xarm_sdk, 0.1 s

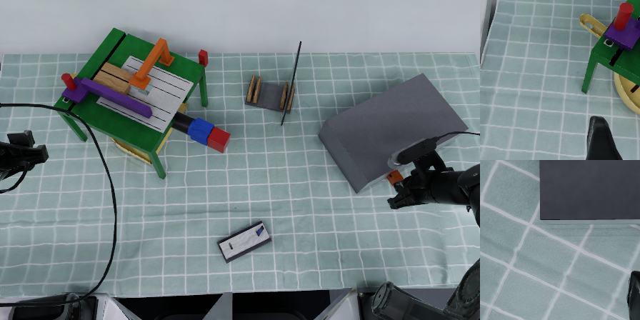R 243 -363 84, 30 15 -94, 46 -89 1, 0. L 248 330 307, 71 11 -70, 14 -99 -2, 44. Camera 0 2 847, 37 -3 -93, -1 -100 3
right.set_servo_cartesian([243.5, -363.0, 84.0, 179.7, -19.8, 27.5])
right.set_gripper_position(0)
left.set_servo_cartesian([247.9, 330.4, 307.2, -178.1, -45.6, 6.5])
left.set_gripper_position(373)

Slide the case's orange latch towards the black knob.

right.set_servo_cartesian([243.0, -363.0, 120.8, 178.2, -20.6, 25.5])
right.set_gripper_position(341)
left.set_servo_cartesian([247.9, 330.4, 307.2, -178.0, -45.5, 6.4])
left.set_gripper_position(376)
